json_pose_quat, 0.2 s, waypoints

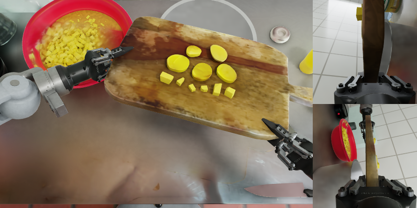R 306 -241 306, 73 68 -11, 22 -8 97, 24. L 515 77 282, 49 -86 -15, -22 4 -98, 25. Camera 152 1 873, 34 1 -94, 0 -100 -1
{"right": {"position": [0.306, -0.241, 0.306], "rotation": [0.200, 0.367, 0.650, 0.635], "gripper": 0.024}, "left": {"position": [0.515, 0.077, 0.282], "rotation": [0.115, -0.255, 0.714, -0.642], "gripper": 0.025}}

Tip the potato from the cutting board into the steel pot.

{"right": {"position": [0.312, -0.242, 0.324], "rotation": [0.171, 0.389, 0.656, 0.624], "gripper": 0.000}, "left": {"position": [0.519, 0.076, 0.289], "rotation": [0.090, -0.278, 0.725, -0.624], "gripper": 0.000}}
